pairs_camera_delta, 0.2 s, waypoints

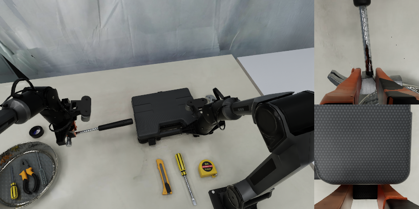R 159 110 792, -7 42 90, 98 -17 15, 27. L -286 91 678, 3 61 79, 18 77 -61, 19. Camera 717, 2 -62 -78

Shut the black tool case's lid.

R: position x=-7 y=-6 z=+2 rotation rx=+1.3 ry=-1.2 rz=-0.6 grip=-4 | L: position x=+0 y=+0 z=+0 rotation rx=+0.1 ry=+0.0 rz=-0.1 grip=-19
